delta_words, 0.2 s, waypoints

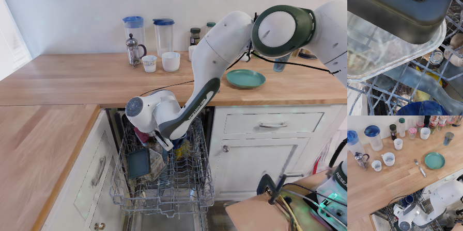R -61 645 671, 22 87 44, -58 -25 77, 43. Camera 470, -1 60 80, 100 2 0

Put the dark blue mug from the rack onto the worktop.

R right 1 down 15 away 6 cw 2 tipleft 1 close 1
